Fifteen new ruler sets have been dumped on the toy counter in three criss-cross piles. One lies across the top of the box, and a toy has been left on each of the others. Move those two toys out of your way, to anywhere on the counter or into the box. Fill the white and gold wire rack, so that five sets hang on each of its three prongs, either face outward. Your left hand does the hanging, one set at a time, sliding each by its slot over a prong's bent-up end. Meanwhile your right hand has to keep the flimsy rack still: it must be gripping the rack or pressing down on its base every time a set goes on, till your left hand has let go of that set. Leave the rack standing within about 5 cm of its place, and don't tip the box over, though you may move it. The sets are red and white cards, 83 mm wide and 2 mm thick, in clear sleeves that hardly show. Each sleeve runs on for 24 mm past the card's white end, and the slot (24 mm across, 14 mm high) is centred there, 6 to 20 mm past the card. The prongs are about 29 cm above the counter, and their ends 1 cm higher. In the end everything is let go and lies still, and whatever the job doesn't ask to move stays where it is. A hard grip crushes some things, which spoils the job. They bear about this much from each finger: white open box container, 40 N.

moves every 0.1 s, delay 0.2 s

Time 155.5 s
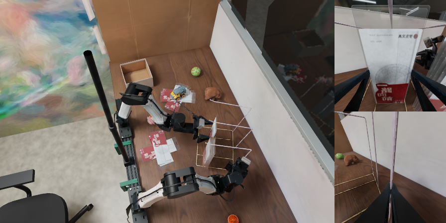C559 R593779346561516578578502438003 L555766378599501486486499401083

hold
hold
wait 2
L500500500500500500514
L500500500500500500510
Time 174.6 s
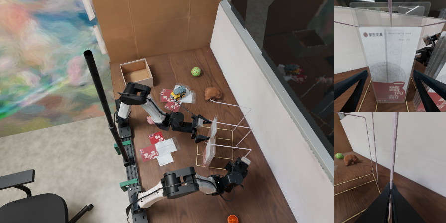C559 R593779346561516578578502438003 L550769379599505486486501401091

L459504499501494516500
L460505499500492518500
L462506501499490518500
L464508502498489518500
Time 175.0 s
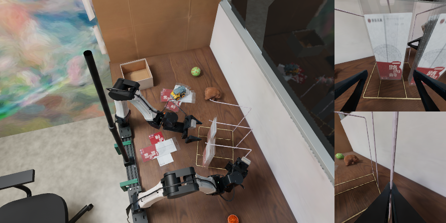C559 R593779346561516578578502438003 L538772379596524489488504401091

L467505500497488517500
L471498498495487515500
L474494496493487514500
L475496496492486514500
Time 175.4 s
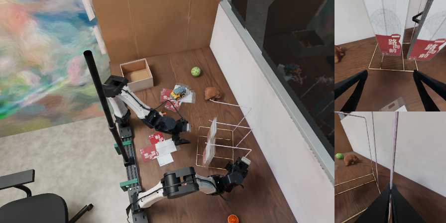C559 R593779346561516578578502438003 L526780379586550498494507400091

L475499495492487514500
L475501493492487514500
L475505492492487515500
L475510490492487517500
